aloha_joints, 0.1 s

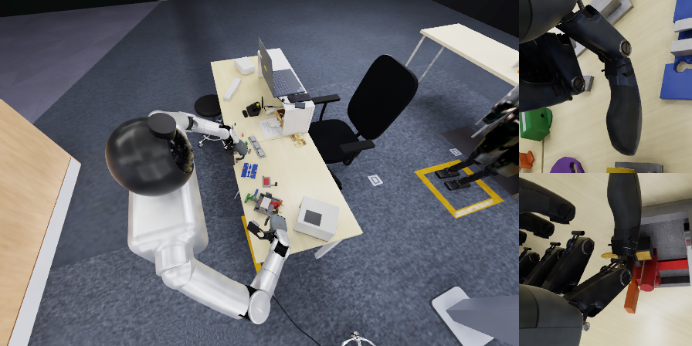R joints -42 -34 67 -82 30 26 -29, 322 -159 71, -31 13 -94, 39 92 0, 36, tips 22 90 50, 6 151 132, -22 87 78, -43 102 82, -63 120 75. L joints -21 46 -38 -100 -22 -55 16, 300 330 71, -40 18 -90, -82 36 44, 23, tips 20 -59 62, 14 -131 134, -18 -101 59, -38 -117 63, -56 -130 67. Camera 177 -462 1081, 19 52 -83, 94 -34 0
[-0.368, 0.794, -0.665, -1.743, -0.382, -0.968, 0.276, 0.22, 0.020, -0.059, 0.062, 0.014, -0.131, 0.134, -0.018, -0.101, 0.059, -0.038, -0.117, 0.063, -0.056, -0.130, 0.067, -0.737, -0.591, 1.177, -1.436, 0.527, 0.450, -0.503, 0.36, 0.022, 0.090, 0.050, 0.006, 0.151, 0.132, -0.022, 0.087, 0.078, -0.043, 0.102, 0.082, -0.063, 0.120, 0.075]

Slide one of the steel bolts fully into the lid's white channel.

[-0.367, 0.819, -0.670, -1.733, -0.389, -0.952, 0.250, 0.19, 0.020, -0.059, 0.062, 0.014, -0.131, 0.134, -0.018, -0.101, 0.059, -0.038, -0.117, 0.063, -0.056, -0.130, 0.067, -0.737, -0.591, 1.177, -1.436, 0.527, 0.450, -0.503, 0.39, 0.022, 0.090, 0.050, 0.006, 0.151, 0.132, -0.022, 0.086, 0.078, -0.043, 0.102, 0.082, -0.063, 0.120, 0.075]
